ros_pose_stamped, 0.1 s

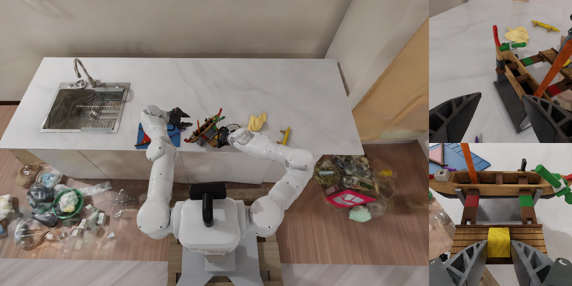R 531 -45 118, 47 47 -74, 71 -70 1, 24. L 630 126 161, 27 -75 -60, -94 -33 0, 49. Camera -182 -29 1351, 48 1 -88, -2 -100 -2
right_pose: {position: {x: 0.5309, y: -0.0445, z: 0.1176}, orientation: {x: -0.861, y: -0.362, z: -0.332, w: 0.134}}
right_gripper: {position: 0.0242}
left_pose: {position: {x: 0.6296, y: 0.1256, z: 0.1608}, orientation: {x: 0.731, y: -0.516, z: 0.364, w: 0.259}}
left_gripper: {position: 0.0494}

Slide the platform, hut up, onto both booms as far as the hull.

right_pose: {position: {x: 0.5350, y: -0.0397, z: 0.1176}, orientation: {x: -0.861, y: -0.361, z: -0.331, w: 0.135}}
right_gripper: {position: 0.0000}
left_pose: {position: {x: 0.6297, y: 0.1257, z: 0.1609}, orientation: {x: 0.731, y: -0.516, z: 0.364, w: 0.258}}
left_gripper: {position: 0.0501}
